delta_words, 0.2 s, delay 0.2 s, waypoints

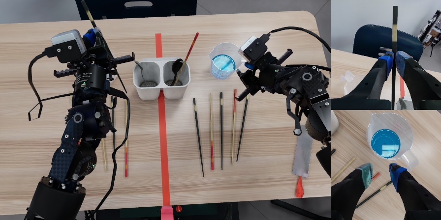R 204 608 289, -31 77 55, 73 -18 66, 21. L -140 466 303, -6 15 99, 96 -27 10, 5. Camera 754, 1 96 28, 100 -1 0

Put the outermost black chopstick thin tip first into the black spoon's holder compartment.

R right 8 down 21 near 6 tipnear 3 cw 10 tipleft 1 open 1 L right 9 up 10 away 2 tipaway 3 tipright 1 close 5
